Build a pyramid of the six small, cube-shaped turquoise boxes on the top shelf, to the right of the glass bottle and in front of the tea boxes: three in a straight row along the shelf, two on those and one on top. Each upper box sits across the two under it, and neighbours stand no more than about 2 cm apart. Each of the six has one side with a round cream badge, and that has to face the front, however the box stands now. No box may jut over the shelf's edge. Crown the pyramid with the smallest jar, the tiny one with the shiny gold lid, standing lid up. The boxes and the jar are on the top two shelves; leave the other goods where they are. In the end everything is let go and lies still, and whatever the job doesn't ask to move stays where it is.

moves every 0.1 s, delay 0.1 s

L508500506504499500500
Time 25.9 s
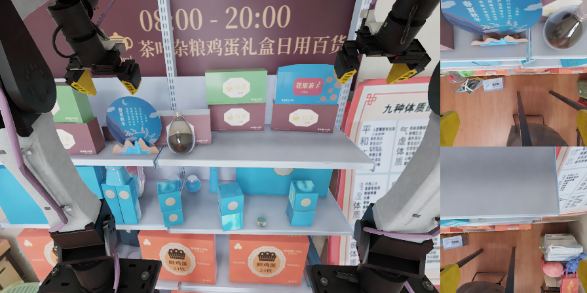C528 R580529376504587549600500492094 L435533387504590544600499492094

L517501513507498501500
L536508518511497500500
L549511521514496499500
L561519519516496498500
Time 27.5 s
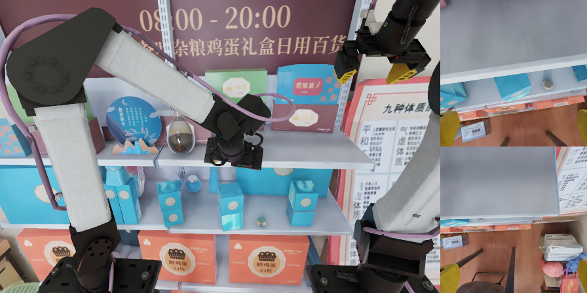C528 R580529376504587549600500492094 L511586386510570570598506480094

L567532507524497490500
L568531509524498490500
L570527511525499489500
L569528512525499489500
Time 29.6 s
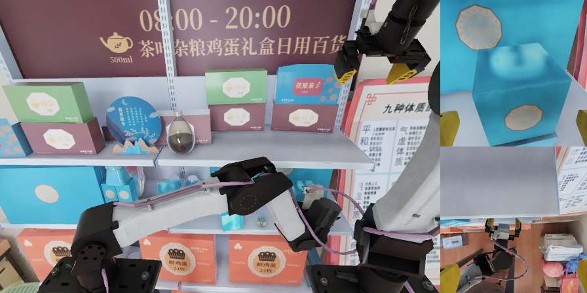C528 R580529376504587549600500492094 L571634398523519596597502476094

hold
L501497501
L501498501
hold
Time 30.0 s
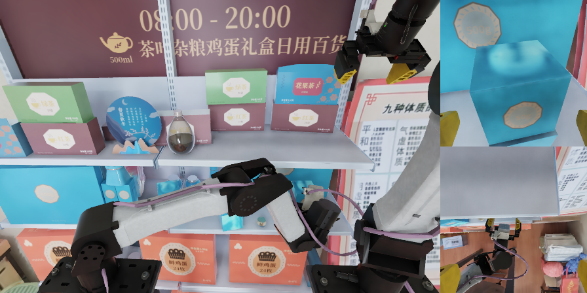C528 R580529376504587549600500492094 L571634398523519595597502476094

hold
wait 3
L498505506499500502500
L496510512499500504500
L498513522499500504500
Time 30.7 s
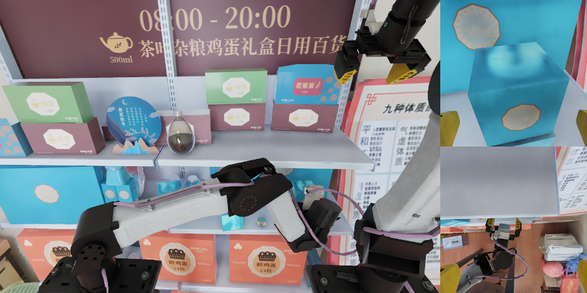C528 R580529376504587549600500492094 L572634399524518595597501476094

L499516529498501505500
L502511525499501503500
L505504518499501501500
L506501507
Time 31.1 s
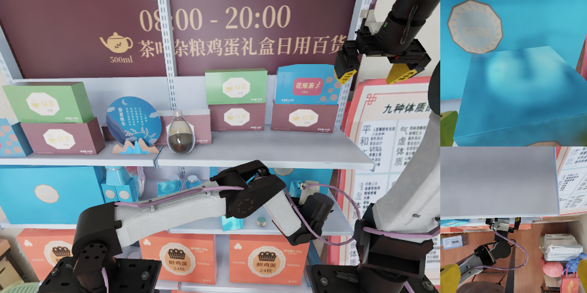C528 R580529376504587549600500492094 L572636408523518596597501476094

L504502501
L501505498
L500506498499500503500
L500506498
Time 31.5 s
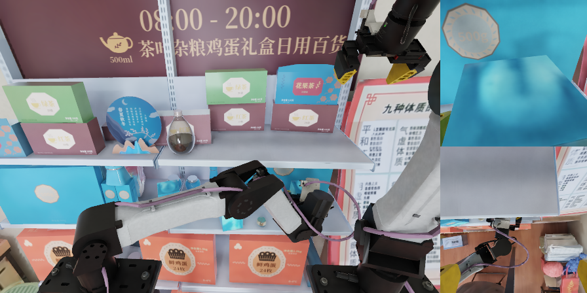C528 R580529376504587549600500492094 L574635409524518596597500476094

L500505498
L499505498499500502460
L499503498499500502460
L499502499500500501460
